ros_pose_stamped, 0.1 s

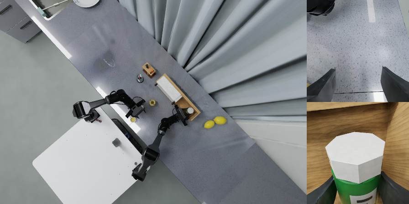R 593 -192 39, 94 -25 -24, -26 -97 0, 44. L 312 25 112, 3 -71 -70, -100 -4 0, 55. Camera 358 -55 1299, 6 7 -100, 75 -66 0
right_pose: {position: {x: 0.5926, y: -0.1920, z: 0.0387}, orientation: {x: 0.782, y: -0.101, z: 0.609, w: 0.081}}
right_gripper: {position: 0.0439}
left_pose: {position: {x: 0.3117, y: 0.0254, z: 0.1118}, orientation: {x: 0.665, y: -0.641, z: 0.276, w: 0.267}}
left_gripper: {position: 0.0548}

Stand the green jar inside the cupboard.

right_pose: {position: {x: 0.5956, y: -0.1946, z: 0.0377}, orientation: {x: 0.783, y: -0.107, z: 0.608, w: 0.079}}
right_gripper: {position: 0.0000}
left_pose: {position: {x: 0.3118, y: 0.0253, z: 0.1121}, orientation: {x: 0.664, y: -0.641, z: 0.276, w: 0.267}}
left_gripper: {position: 0.0547}
